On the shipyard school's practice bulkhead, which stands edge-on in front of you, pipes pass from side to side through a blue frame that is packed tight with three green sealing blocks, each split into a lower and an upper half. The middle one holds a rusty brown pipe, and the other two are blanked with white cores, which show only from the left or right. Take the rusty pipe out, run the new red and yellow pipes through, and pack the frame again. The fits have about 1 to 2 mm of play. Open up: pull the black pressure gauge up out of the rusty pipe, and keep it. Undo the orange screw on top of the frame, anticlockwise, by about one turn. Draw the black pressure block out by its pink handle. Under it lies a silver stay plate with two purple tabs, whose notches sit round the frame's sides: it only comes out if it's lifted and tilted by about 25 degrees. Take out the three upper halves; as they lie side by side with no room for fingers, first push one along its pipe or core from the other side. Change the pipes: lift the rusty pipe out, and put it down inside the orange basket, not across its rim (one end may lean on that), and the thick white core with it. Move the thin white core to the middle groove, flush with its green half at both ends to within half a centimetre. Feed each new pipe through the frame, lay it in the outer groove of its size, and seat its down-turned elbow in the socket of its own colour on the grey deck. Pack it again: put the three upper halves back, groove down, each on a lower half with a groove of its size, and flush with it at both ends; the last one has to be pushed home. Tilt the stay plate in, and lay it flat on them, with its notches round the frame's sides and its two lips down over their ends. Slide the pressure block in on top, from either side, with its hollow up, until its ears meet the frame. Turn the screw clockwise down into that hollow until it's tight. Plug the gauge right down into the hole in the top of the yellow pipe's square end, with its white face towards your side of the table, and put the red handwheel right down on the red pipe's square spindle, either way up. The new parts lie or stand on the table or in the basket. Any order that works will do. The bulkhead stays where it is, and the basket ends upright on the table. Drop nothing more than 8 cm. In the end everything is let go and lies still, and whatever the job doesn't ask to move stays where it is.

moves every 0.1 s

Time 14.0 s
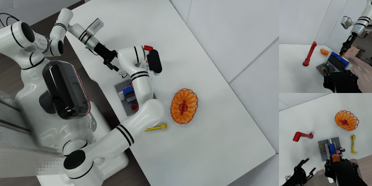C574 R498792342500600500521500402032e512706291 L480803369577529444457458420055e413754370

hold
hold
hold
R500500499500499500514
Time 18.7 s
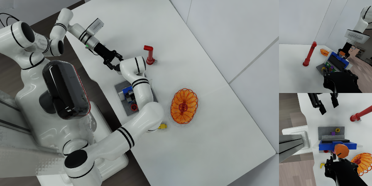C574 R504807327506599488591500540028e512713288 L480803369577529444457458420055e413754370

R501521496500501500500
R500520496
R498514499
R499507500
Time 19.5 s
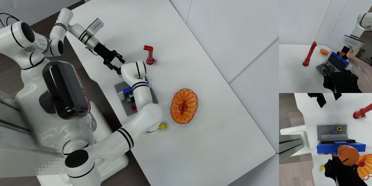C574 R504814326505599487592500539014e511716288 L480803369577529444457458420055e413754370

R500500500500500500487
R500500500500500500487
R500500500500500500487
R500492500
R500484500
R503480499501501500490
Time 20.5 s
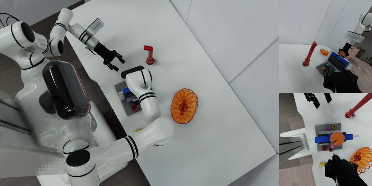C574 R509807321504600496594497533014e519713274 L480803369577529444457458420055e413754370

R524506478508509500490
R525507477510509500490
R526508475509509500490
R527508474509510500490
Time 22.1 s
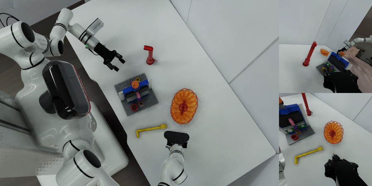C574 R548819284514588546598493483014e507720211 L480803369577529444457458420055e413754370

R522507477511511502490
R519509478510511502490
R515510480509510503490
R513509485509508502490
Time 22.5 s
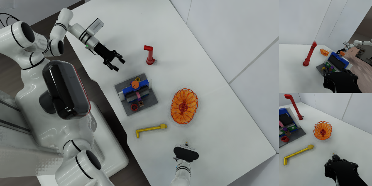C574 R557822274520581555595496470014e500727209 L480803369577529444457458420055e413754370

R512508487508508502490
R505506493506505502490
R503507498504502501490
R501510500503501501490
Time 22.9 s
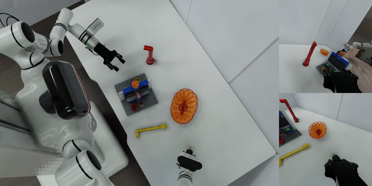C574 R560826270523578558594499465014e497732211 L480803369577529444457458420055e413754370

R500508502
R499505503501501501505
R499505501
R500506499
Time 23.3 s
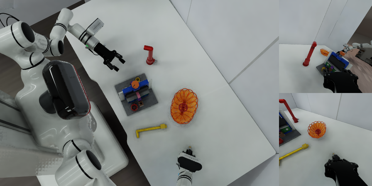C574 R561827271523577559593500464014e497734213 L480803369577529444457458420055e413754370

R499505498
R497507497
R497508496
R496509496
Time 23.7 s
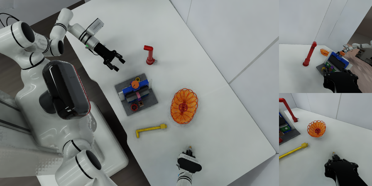C574 R560829270523577559593500464014e497735214 L480803369577529444457458420055e413754370

R497507498
R497505499
R498503499
R498502500
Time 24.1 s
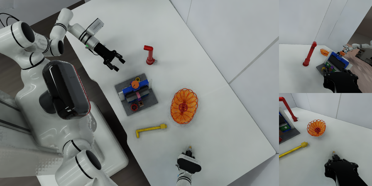C574 R560830269523577559593500463014e497735215 L480803369577529444457458420055e413754370

R498502500
R498502500
R498502500
R498502500
R498502499
R498501499
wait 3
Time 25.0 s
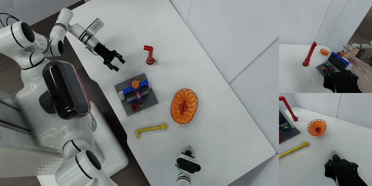C574 R560831269523577559593500464014e497735215 L480803369577529444457458420055e413754370

hold
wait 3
R501500500500500500514
R501500500500500500512
R503498502501500499508
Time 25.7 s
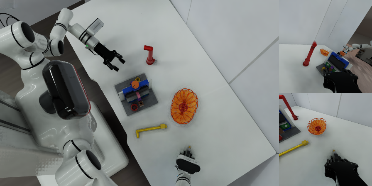C574 R559831268522578559593500464025e497736215 L480803369577529444457458420055e413754370

R503497503
R501498502
R501499502
R496487495
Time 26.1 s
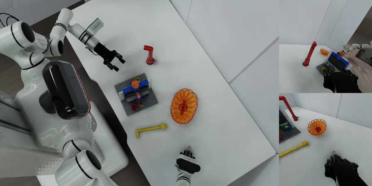C574 R559830270522577560593501464025e497735214 L480803369577529444457458420055e413754370

R490475487500499500500
R484480494498495499500
R480489509497492499500
R478491522499491500500
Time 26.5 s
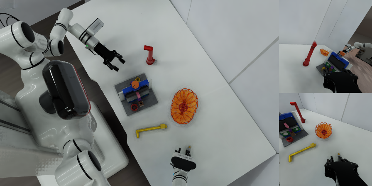C574 R551822273517577561596501472025e494730207 L480803369577529444457458420055e413754370

R481492520498491499500
R480493521498491499500
R480492523499491499500e501499500
R481491524499491499500e502500502
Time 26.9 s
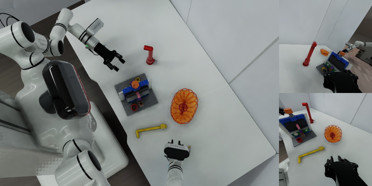C574 R543819282510578561599500483025e495728207 L480803369577529444457458420055e413754370

R478492526499490500500
R478493526499490500500
R481491524498491499500
R481491525498491498500
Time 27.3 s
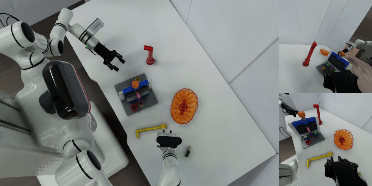C574 R533816294502579561600501496025e498727208 L480803369577529444457458420055e413754370

R482491525499490498500e508501508
R481492525499490499500e508503510
R478492527499490500500
R478491528500490499500
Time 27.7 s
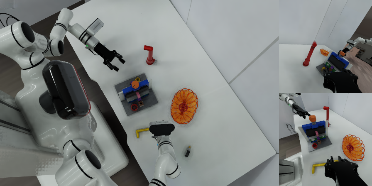C574 R525813304494580560600500509025e503728213 L480803369577529444457458420055e413754370

R479491527500491499500
R477492527499490499500
R479492527499490499500
R479491528499490499500
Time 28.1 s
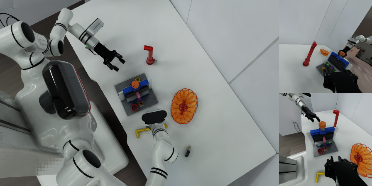C574 R516810314487581557598500522025e508728219 L480803369577529444457458420055e413754370

R478491528500490500500
R479491527500491500500e509506522
R487495516500495500500
R489496514500495499500
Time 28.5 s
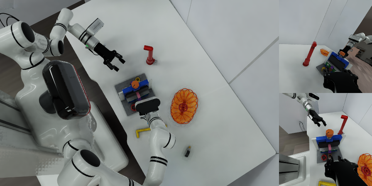C574 R509807323481581555595501531025e511729227 L480803369577529444457458420055e413754370

R490497512499495499500
R489495514500495500500
R491496511500496500500
R493498508500497500500
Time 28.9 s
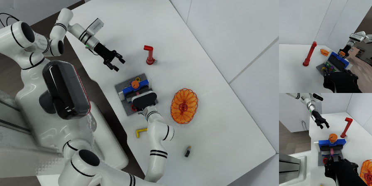C574 R505806328479582554593500537025e513729231 L480803369577529444457458420055e413754370

R494498506
R496499505500498500500
R496499505
R496499505499498500500
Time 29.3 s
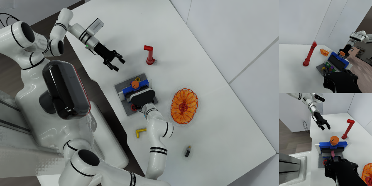C574 R504805330477582553592501539025e514730234 L480803369577529444457458420055e413754370

R495499504
R496498504500498499500
R498499502
hold
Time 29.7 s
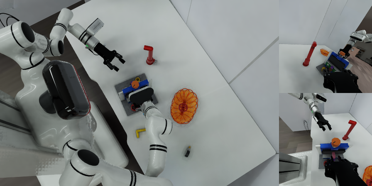C574 R502805331477582552592500540025e515730236 L480803369577529444457458420055e413754370

hold
hold
R497509505
R495517510
R494515511
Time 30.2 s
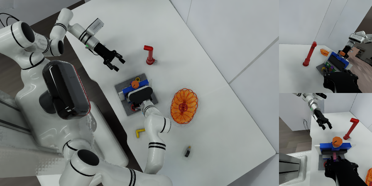C574 R501809333477582552592500540025e514732238 L480803369577529444457458420055e413754370

R495510509
R497505505
R499502502
R501500501500500500475
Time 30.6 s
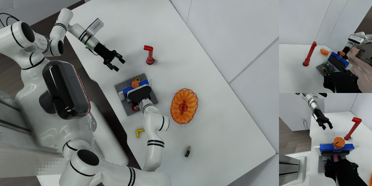C574 R501811335477582552591500540020e513733240 L480803369577529444457458420055e413754370

R501500500500500500475
R500499501500500500487
R500499501500500500489
R500499500501500500489
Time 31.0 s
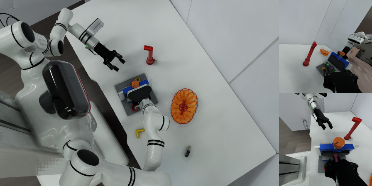C574 R501811335477582552591500541012e513733240 L480803369577529444457458420055e413754370

R500500500501500500489
R501499498
R502499497
R506499488
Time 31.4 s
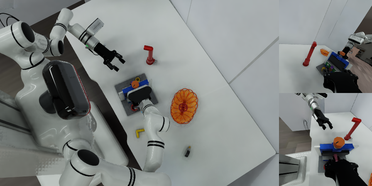C574 R501811334476582553591500541012e513733238 L480803369577529444457458420055e413754370

R510499479
R516500471499502500490
R520500468499503500490
R517500474499503500490
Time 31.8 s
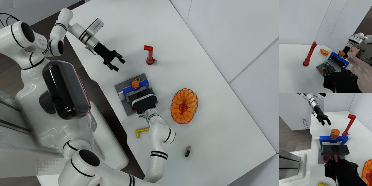C574 R507810324478582553592500539012e512730230 L480803369577529444457458420055e413754370

R519500475499505501490
R522499474500506500490
R528500470500508500490
R517500480500505500490
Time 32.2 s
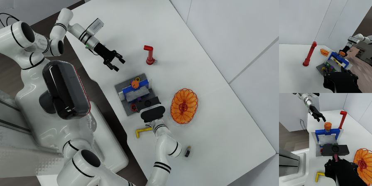C574 R515810314481582554595500532012e510728222 L480803369577529444457458420055e413754370

R517500480499506500490
R521498477500506500490
R528499471500508500490e489499483
R517500480499506500490e491501489
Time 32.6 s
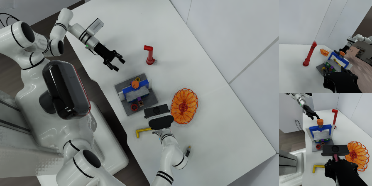C574 R524809306487582556597500524012e507727217 L480803369577529444457458420055e413754370

R514501480499505501490
R519499476500505500490
R527500469499508500490
R515500480499505501490
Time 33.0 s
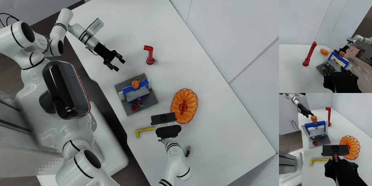C574 R531809298490582556599500516012e505725213 L480803369577529444457458420055e413754370

R516500481500505500490
R521500477500506500490
R527502469499508500490
R516500481500505500490
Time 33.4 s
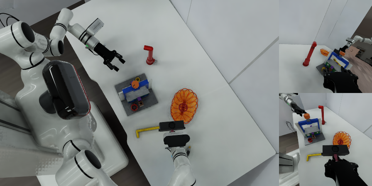C574 R540809289495582557600500508012e503725211 L480803369577529444457458420055e413754370

R515508485500506500490
R520515483500508500490
R525519481500510500490
R517521491500508501490e496517511
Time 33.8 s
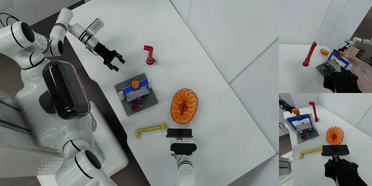C574 R549815282502582557600500496012e502727212 L480803369577529444457458420055e413754370

R509522500500505501490e497518513
R502521505501503501490
R504517503501503500490
R505513501500503500490
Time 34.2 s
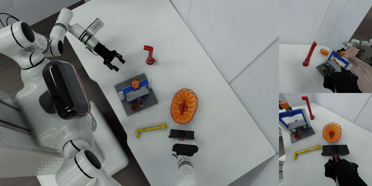C574 R551822282505582557600501491012e502732216 L480803369577529444457458420055e413754370

R502507502
R501506502
R500508500
R500507501
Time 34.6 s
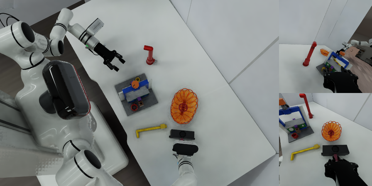C574 R551825282505582556600501490012e502734218 L480803369577529444457458420055e413754370

R500506501
R501505501501501499490
R501506501
R500506500
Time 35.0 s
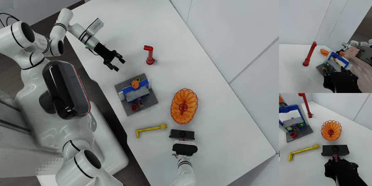C574 R552828282506582557599500490012e502735220 L480803369577529444457458420055e413754370

R500503500
hold
hold
hold
R500500501500500500514
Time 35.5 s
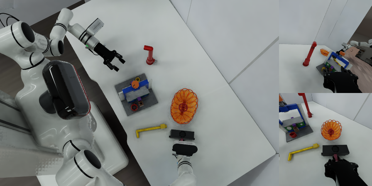C574 R552828282506582557599500489013e502735220 L480803369577529444457458420055e413754370

R500500501500500500513
R500500500500500500510
hold
hold
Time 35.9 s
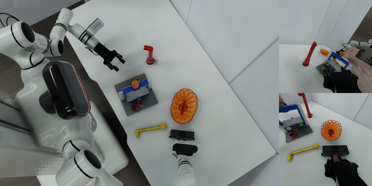C574 R552828283506582557599500489024e502735219 L480803369577529444457458420055e413754370

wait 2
R497488494
R494476488500499500500
R483471498498494499500
R471471515496490500500
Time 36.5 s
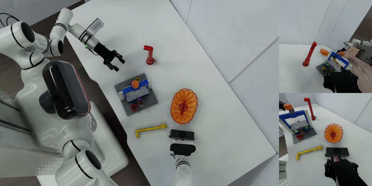C574 R546818284502582557600501494024e500731213 L480803369577529444457458420055e413754370

R470478525497489499500
R477486519497491498500
R478489520497492499500
R487492513498495499500e502501503
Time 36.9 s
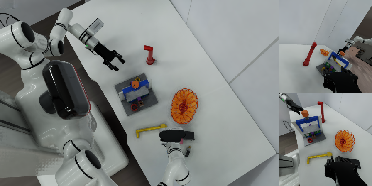C574 R535812294496584554600500506024e502728213 L480803369577529444457458420055e413754370

R487496515499495499500e502505506
R479499520498494500500
R474496528498491500500
R486497519499494499500
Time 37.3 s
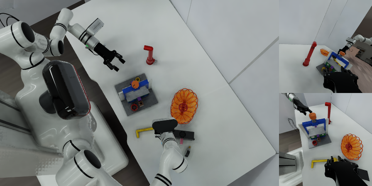C574 R528811302492585552599500515024e504729216 L480803369577529444457458420055e413754370

R485499518499494499500
R480500522498494499500
R475497530499492499500
R485499519500494499500
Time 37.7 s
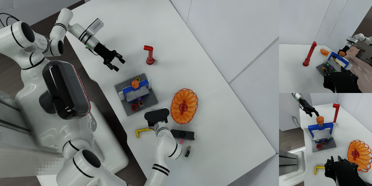C574 R520811310488586549597500523024e507731222 L480803369577529444457458420055e413754370

R484499518499494500500
R480500522498494500500
R476498529499492499500e506509526
R484499520499494499500
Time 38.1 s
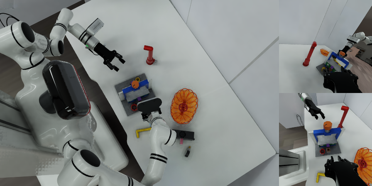C574 R512811319485587546595500531024e510733229 L480803369577529444457458420055e413754370

R486499516499495500500
R488499514499496500500
R488499514500496500500
R491500511500497500500
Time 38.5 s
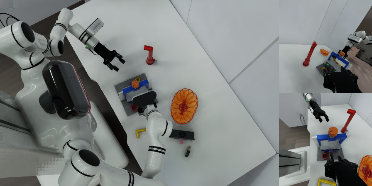C574 R507810324482588545593500536024e511734235 L480803369577529444457458420055e413754370

R493500508499498500500
R494500507499498499500
R495500505
R495500505500498500500
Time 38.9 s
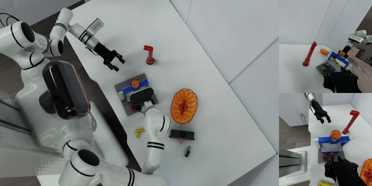C574 R505810327482588544592500539024e512734238 L480803369577529444457458420055e413754370

R496500505
R496500504499499500500
R496500504
R498500503
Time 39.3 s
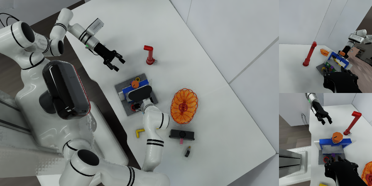C574 R504810329481588543592500540024e512735240 L480803369577529444457458420055e413754370

hold
hold
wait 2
R498509504
R496518507
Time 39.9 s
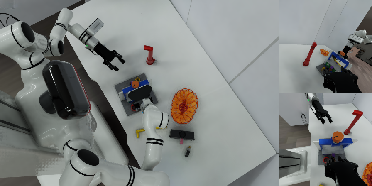C574 R503813329481589543592500540024e512735241 L480803369577529444457458420055e413754370

R495517508
R496511508
R498505504
R499501502
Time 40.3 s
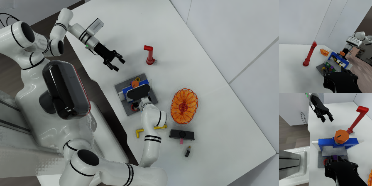C574 R502817331481588543592501540024e510738244 L480803369577529444457458420055e413754370

R500500501500500500477
R500500501500500500477
R500500500501500500486
R500500500501500500486
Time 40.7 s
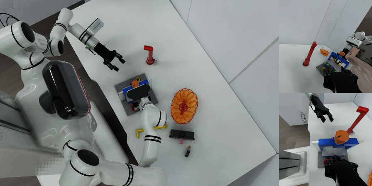C574 R502817332481588543592500540016e510738244 L480803369577529444457458420055e413754370

R500500500500500500486
R500497500
R500495500
R501493500503500494490 L500501499504503502500
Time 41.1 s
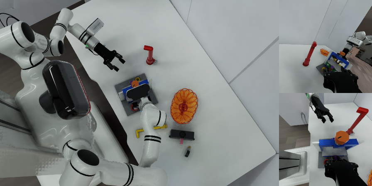C574 R502816332482588543592499540016e510738243 L480803369577530443457459420055e413754370

R502492500505500488490 L501501499508506503500
R501493500507500485490 L502500497509508504500e499501496
R502492500508499483490 L502501496509508504500e497501496
R501492500508499483490 L501502499510507504500
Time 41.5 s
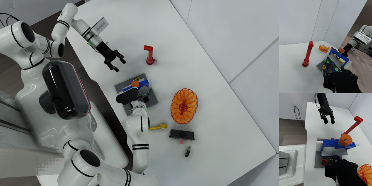C574 R502812332501586551588475540016e504741236 L480803368569542441450467420055e413754369

R500491501508500483490 L501502499510507504500
R499493501507500486490 L502501497510508504500
R499495500505500490490 L501501496510508504500
R502497496503501495490 L501501497510508504500e496500500
